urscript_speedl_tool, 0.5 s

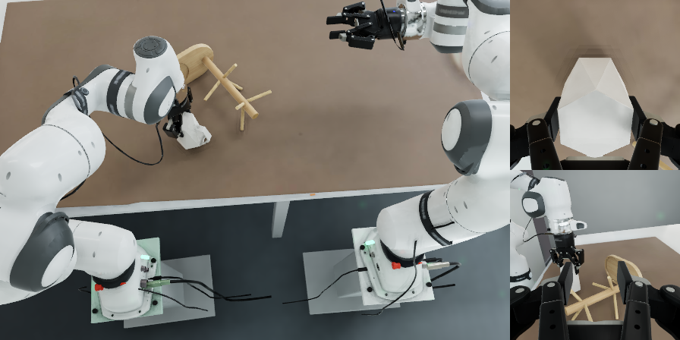R 179 823 684, -100 1 -7, -7 11 99, 47. L -220 1036 527, 3 100 -2, 29 2 96, 66. Camera 1138, -1 94 35, 100 2 0

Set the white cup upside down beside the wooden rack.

speedl(in_tool([0.000, 0.000, 0.000, 0.00, 0.00, 0.00]), a=5) # right
rq_move(120) # right
speedl(in_tool([0.000, 0.000, 0.031, 0.01, 0.00, 0.00]), a=5) # left
rq_move(183) # left
